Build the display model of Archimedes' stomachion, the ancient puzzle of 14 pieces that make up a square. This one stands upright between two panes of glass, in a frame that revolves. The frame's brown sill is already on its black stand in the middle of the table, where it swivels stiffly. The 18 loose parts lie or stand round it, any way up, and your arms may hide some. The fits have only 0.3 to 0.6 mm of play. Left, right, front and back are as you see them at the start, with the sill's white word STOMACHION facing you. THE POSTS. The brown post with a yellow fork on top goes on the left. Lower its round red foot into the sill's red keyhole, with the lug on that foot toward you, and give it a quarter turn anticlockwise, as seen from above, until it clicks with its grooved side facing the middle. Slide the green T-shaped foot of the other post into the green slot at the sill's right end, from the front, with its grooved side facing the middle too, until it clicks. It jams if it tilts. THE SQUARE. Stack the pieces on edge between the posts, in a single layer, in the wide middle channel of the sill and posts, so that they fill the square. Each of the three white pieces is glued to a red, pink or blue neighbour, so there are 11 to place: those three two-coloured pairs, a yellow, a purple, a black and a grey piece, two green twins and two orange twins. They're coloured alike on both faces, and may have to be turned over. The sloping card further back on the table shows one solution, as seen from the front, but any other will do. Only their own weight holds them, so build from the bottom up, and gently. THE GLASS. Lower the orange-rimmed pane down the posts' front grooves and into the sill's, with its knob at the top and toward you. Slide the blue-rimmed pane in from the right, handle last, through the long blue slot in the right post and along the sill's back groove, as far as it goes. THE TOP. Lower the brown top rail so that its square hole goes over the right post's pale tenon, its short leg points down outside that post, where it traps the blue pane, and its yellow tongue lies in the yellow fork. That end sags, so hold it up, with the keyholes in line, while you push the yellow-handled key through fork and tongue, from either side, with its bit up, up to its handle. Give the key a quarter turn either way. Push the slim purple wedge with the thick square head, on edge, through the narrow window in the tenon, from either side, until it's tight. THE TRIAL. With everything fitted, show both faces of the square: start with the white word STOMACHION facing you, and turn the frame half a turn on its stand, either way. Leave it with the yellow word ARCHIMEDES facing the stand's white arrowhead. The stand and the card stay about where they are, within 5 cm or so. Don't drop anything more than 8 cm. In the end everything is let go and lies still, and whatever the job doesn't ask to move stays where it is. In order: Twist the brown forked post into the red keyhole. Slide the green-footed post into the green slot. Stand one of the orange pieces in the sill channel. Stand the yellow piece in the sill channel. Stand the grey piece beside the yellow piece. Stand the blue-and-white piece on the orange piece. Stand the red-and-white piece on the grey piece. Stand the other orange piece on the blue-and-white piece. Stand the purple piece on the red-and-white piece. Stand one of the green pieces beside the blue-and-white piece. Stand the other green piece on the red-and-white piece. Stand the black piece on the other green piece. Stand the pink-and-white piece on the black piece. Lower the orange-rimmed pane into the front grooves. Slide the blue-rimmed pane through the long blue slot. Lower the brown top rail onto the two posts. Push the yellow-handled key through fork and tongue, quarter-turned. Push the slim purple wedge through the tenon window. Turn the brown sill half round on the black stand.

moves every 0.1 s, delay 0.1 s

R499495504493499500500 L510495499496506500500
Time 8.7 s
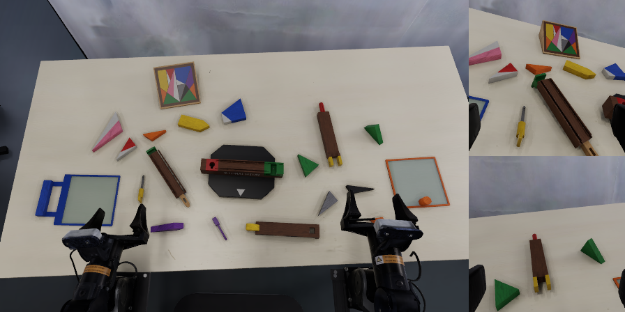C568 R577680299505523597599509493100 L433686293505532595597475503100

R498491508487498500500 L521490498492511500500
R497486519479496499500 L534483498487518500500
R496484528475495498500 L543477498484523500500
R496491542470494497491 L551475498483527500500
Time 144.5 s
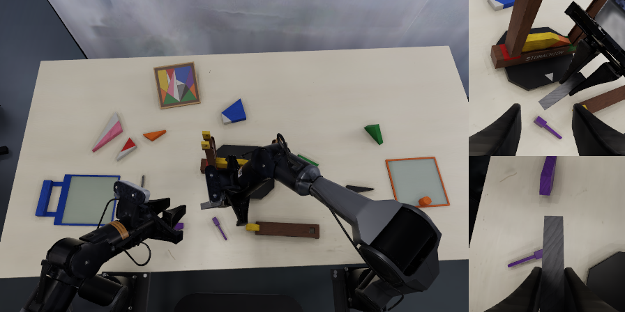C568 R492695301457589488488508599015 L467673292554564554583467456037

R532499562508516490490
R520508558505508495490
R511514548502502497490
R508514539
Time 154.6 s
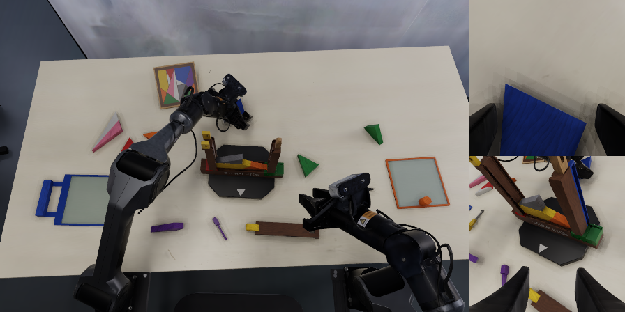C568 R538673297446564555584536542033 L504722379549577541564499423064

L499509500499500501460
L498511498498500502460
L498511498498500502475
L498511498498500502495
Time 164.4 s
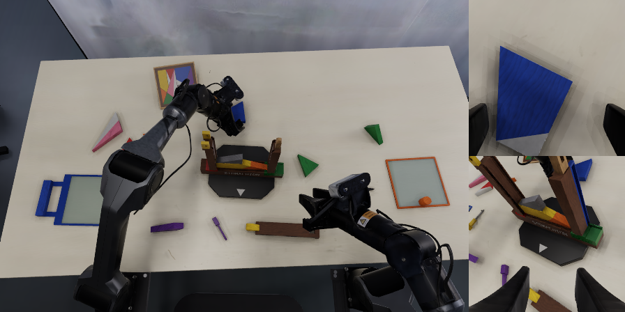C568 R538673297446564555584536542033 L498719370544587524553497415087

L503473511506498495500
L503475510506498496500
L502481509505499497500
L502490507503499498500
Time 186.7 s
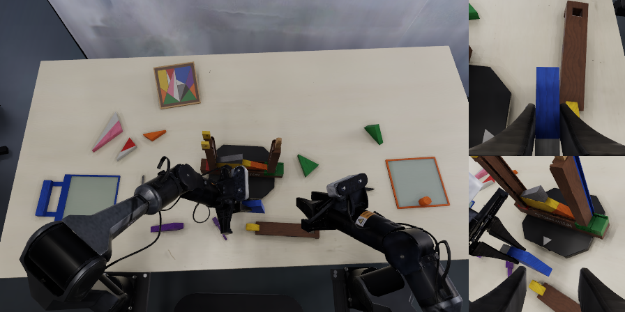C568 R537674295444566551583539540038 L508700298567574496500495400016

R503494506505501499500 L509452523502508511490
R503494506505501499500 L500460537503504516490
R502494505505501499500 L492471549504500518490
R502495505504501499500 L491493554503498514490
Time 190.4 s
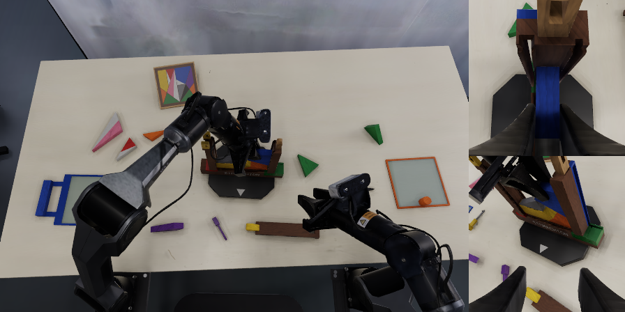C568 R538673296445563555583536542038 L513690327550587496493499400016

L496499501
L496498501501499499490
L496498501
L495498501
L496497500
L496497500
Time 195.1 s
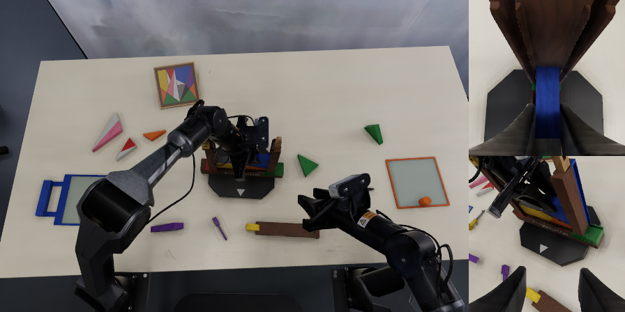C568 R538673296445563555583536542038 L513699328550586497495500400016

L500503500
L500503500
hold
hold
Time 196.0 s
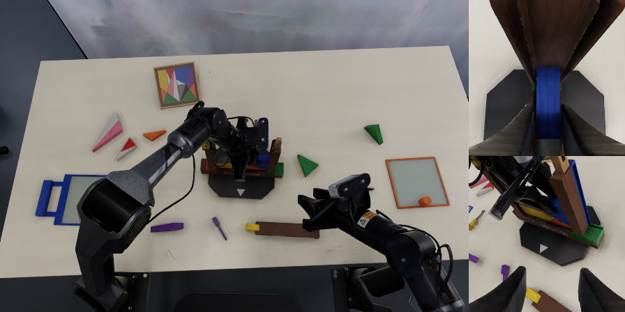C568 R538673296445563555583536542038 L514699328551586498495501400026

L499500498
L499501497
L499501497
L499501497
L499492497
L498484497
L499475498
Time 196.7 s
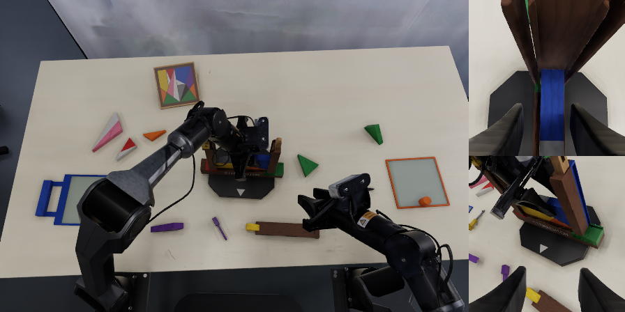C568 R538673296445563555583536542038 L514699328551586498495501400034

L499468499
L497458503501499500500
L495452506503497499500
L489445517506492498500
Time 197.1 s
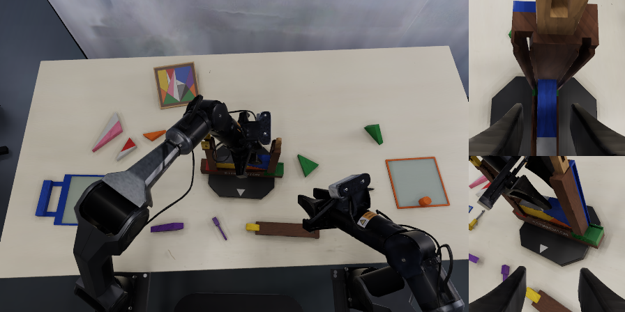C568 R538673296445563555583536542038 L515691328552586497494500400034

L481441528508488497500
L473439537510483496500
L468438541512481495500
L465452538510481496506
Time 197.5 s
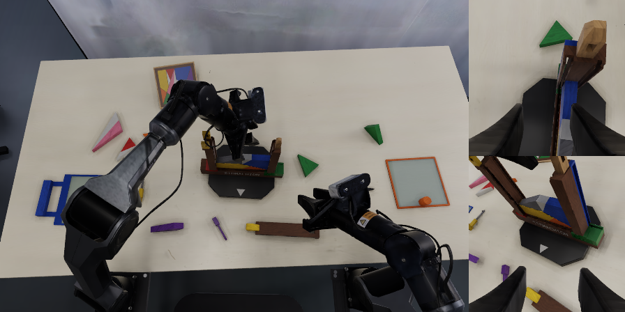C568 R538673296445563555583536542038 L510674335554584509506507400034

L463466535508481498506
L462476533506481499500
L473483525505486499500
L471489525504487499505
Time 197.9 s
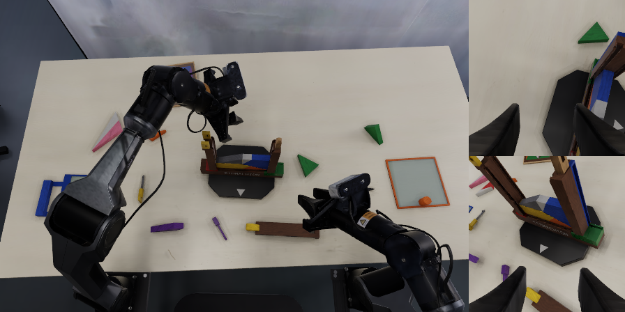C568 R538673296445563555583536542038 L500666345552582524525512404039

L468495525503486500505
L461499528502484501500
L468499522502486501500
L467504520501487501500
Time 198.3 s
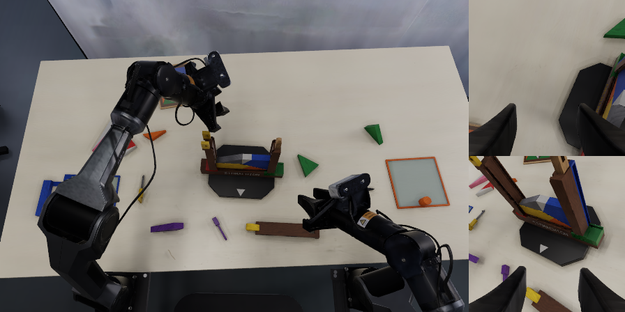C568 R538673296445563555583536542038 L491666351548582530537512408044

L464509519500487502500
L459513520500485502500
L467509516500488502500
L467511514500488502508
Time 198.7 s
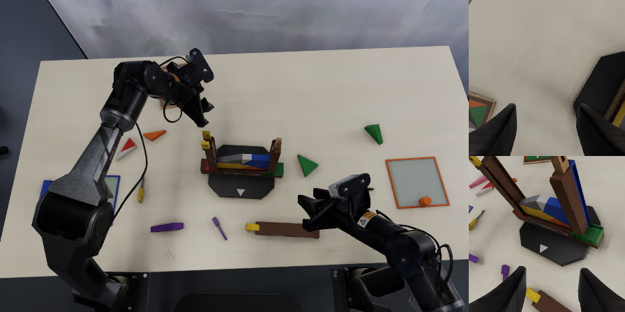C568 R538673296445563555583536542038 L481671356543584534548511413044

L465513513499488502508
L459518514498486503505
L466512512499489502500
L467515510499489502500
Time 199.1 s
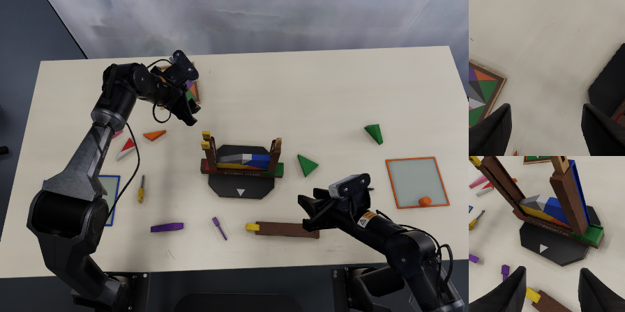C568 R538673296445563555583536542038 L471676358537586536558509419052

L465519509498489503500
L460524508497487503500
L467518508498490503500
L467520506498490503500
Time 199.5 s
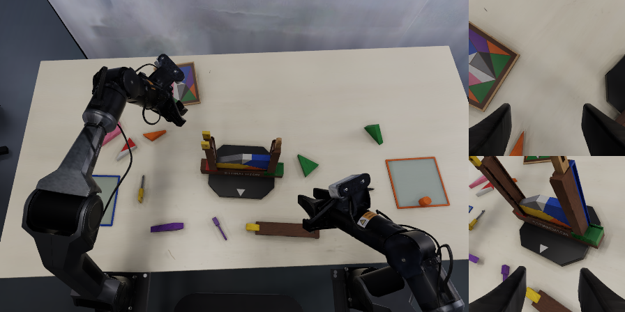C568 R538673296445563555583536542038 L461682360532588536566507425052

L465522504497489503500
L460526502496488503500
L467520503497490503500
L466520501497490503500
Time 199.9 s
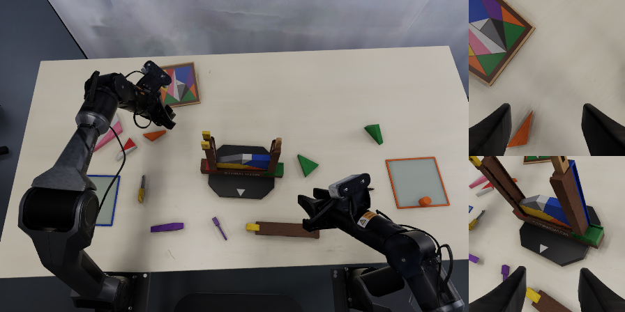C568 R538673296445563555583536542038 L452689359527590534573504431052

L464521499497489503500
L460525497496488503500
L467520498497490503500
L467520496497491503500
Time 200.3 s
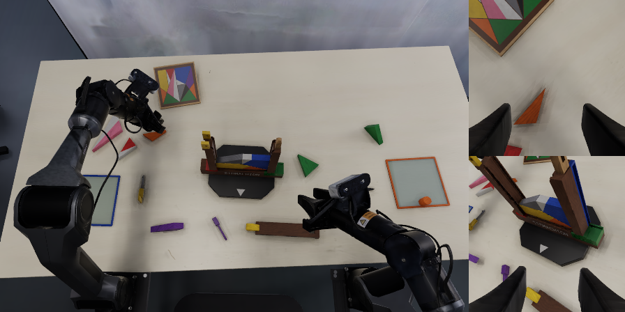C568 R538673296445563555583536542038 L442696358522592532579502439052

L465521494497490503500
L462524492496489503500
L470519494497491502500
L473517494497492502500
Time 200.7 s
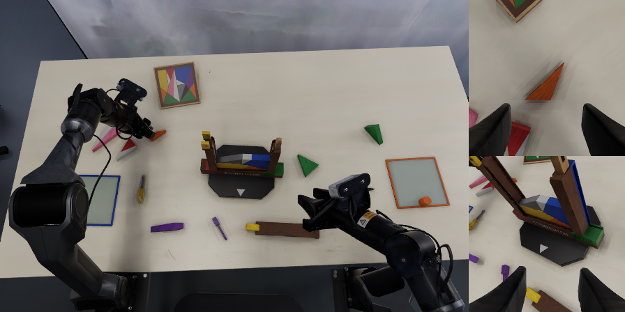C568 R538673296445563555583536542038 L434703355518594529585500447052

L475514494498493502500
L475514493498493502500
L477513494498493502500
L482510496499495502500
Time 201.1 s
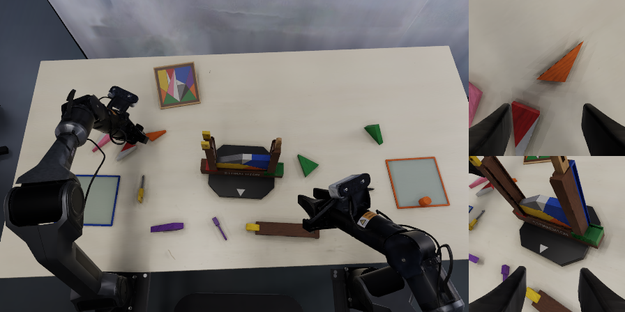C568 R538673296445563555583536542038 L428707352516595526588499453052

L484508497499496502500
L486507497499496502500
L486506497499496502500
L486506497500496502500
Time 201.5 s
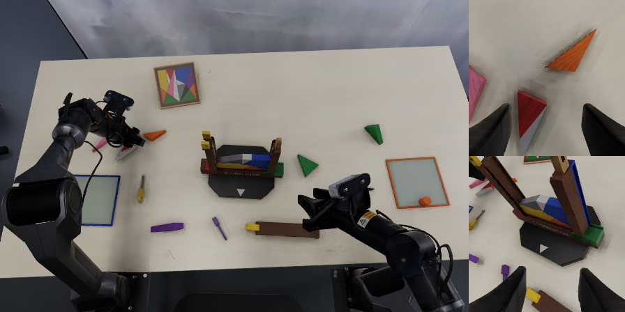C568 R538673296445563555583536542038 L425710350514596525590498456052

L486506497500496502500
L486506497500497502500
L488505498500497502500
L490503499
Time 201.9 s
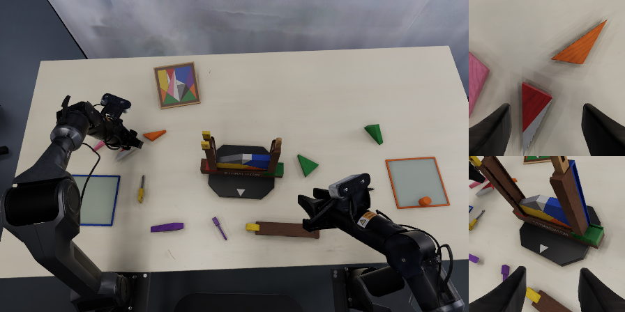C568 R538673296445563555583536542038 L422711349513596525591498458052

L492502500
L493501500
L493501500
L493501500
L494501500
L497500500
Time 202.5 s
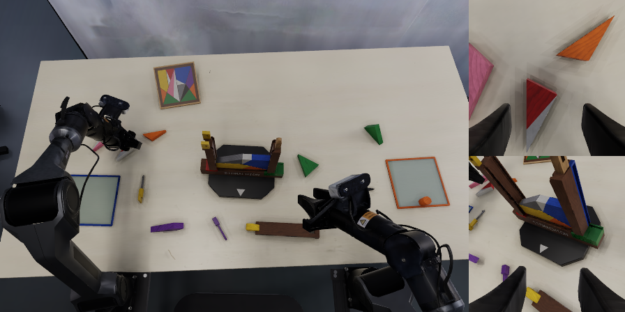C568 R538673296445563555583536542038 L421712349512596525591499459052

L498500500
hold
hold
L494488496501496500500
L488476492503492500500
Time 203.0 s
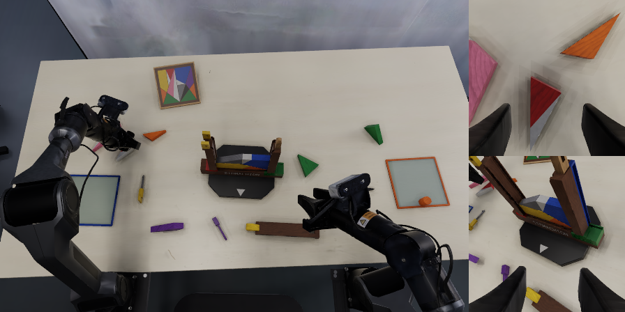C568 R538673296445563555583536542038 L420712348511596525592500460052

L481461485505487501500
L477451479507484501500
L474445471507481501500
L473444465508479500500
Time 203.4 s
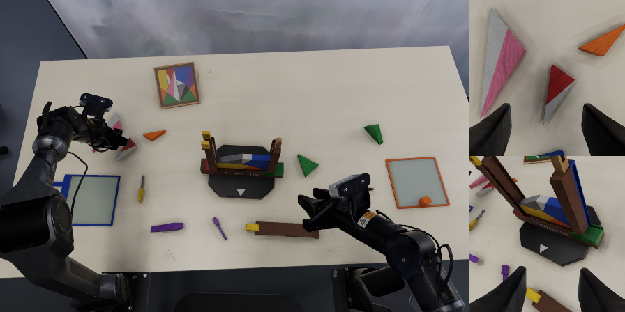C568 R538673296445563555583536542038 L414700345505594533597504474052

L474445459508477500500
L475447456509476501500
L477450451509475501500
L479453447509475501500
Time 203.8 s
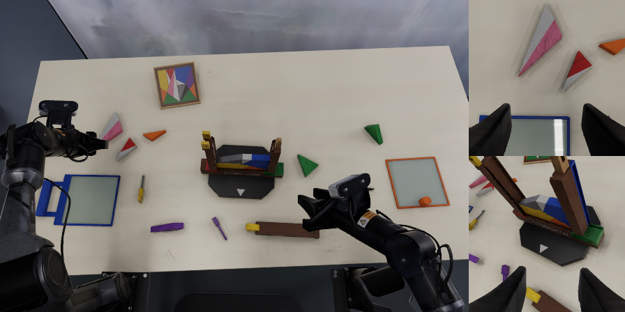C568 R538673296445563555583536542038 L405682332494590543600506501052

L482458443510474500500
L484461441511474500500
L488468444511475500500
L492474448510477500500
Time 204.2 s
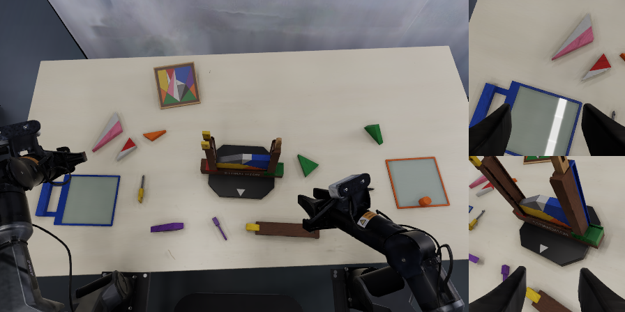C568 R538673296445563555583536542038 L399667315478583551595506531052

L495481457508481500500
L497486463507484500500
L499493477504491500500
L500497488501496499500
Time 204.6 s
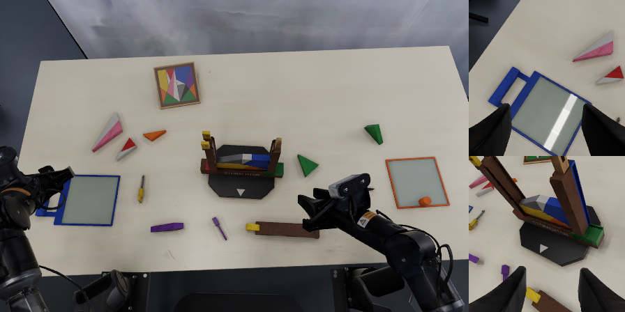C568 R538673296445563555583536542038 L397660302466578553586503551052

L501500495
L502500497
L502499498
L502499498
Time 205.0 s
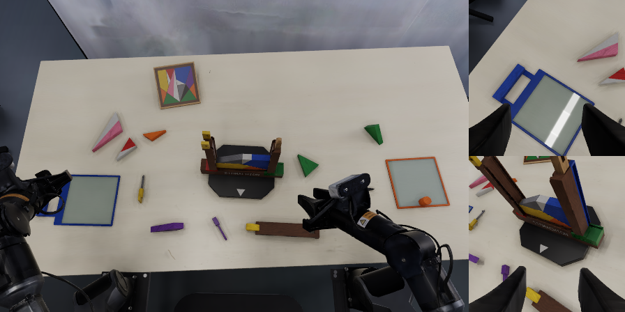C568 R538673296445563555583536542038 L396660300465578553585502553052

L502499498
L502498499
L501498500
L501498501
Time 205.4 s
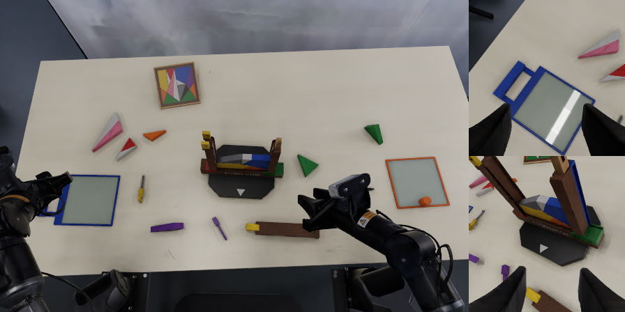C568 R538673296445563555583536542038 L397661299465578552585503553052

L501498501
L501498501
L500498501
hold
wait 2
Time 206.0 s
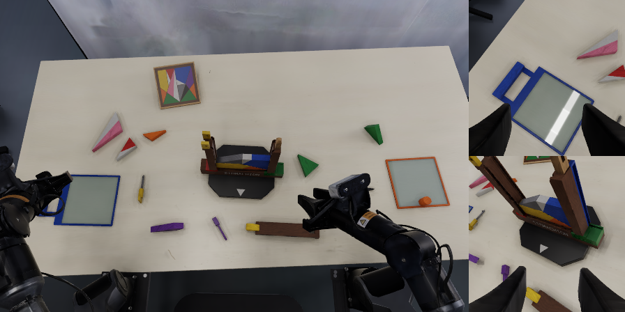C568 R538673296445563555583536542038 L397660299466578552585502553052

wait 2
L501506513497506500500
L503511525494512499500
L506518541491519499500
L509525552489523499500
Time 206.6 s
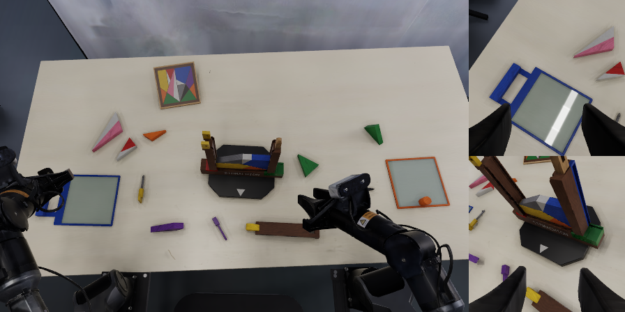C568 R538673296445563555583536542038 L397661303470580552588504547052

L512532558489526500500
L515537560489527500500
L519542558489527500500
L522545556490526499500
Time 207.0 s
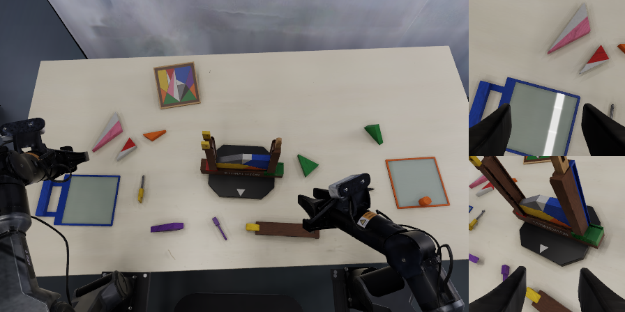C568 R538673296445563555583536542038 L401673320486588545598506519052

L525549552491525499500
L527552548491525499500
L529554542492524499500
L530555538492523499500
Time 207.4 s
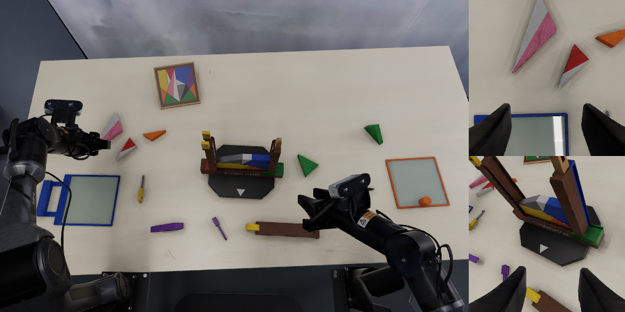C568 R538673296445563555583536542038 L408689336500593536599504490052

L529552530494520499500
L527548525495518499500
L522540518496514500500
L518533514497512500500
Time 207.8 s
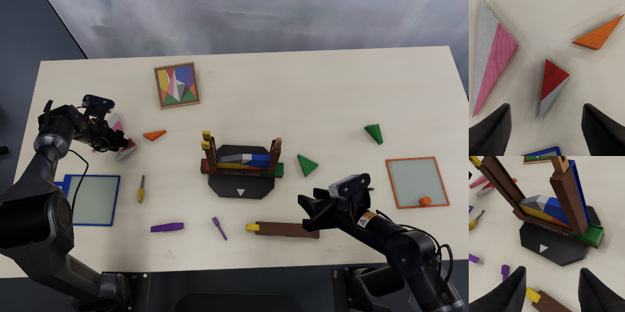C568 R538673296445563555583536542038 L417705345509596527595500468052

L512521509498507500500
L507511505499504500500
L503505503
L502503502
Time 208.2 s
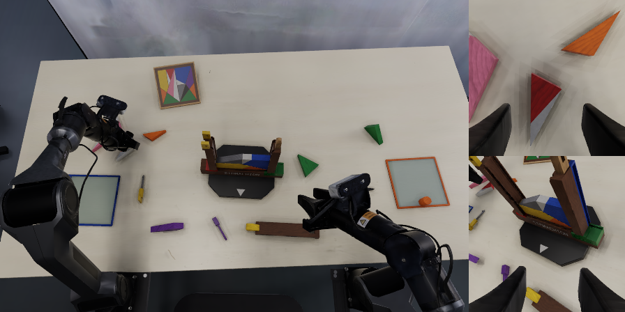C568 R538673296445563555583536542038 L420711348511596524592499461052

L502503501
L502504501
L502503500
L501502501
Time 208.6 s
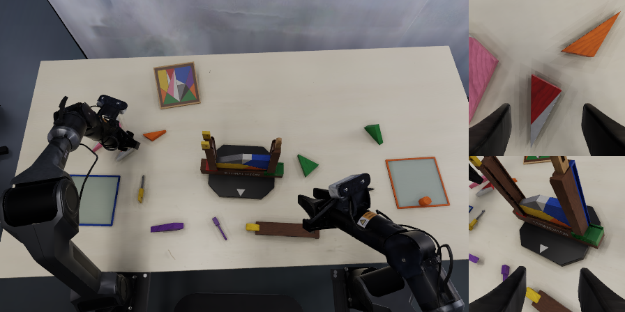C568 R538673296445563555583536542038 L420712348511597524592499460052

hold
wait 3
L494488496502496500500
L488476491503492500500
L481461484505486501500
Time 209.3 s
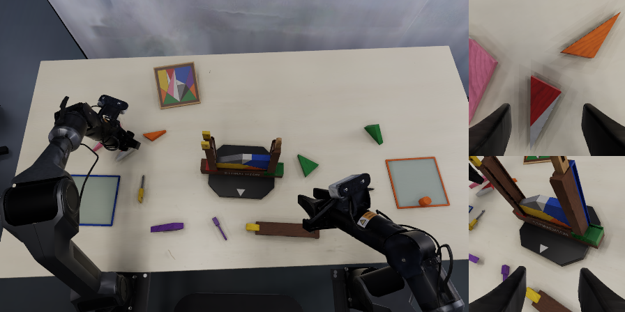C568 R538673296445563555583536542038 L420711348511596525592500461052

L473452476506482501500
L469448466506479501500
L467447460506477501500
L468449454507475501500
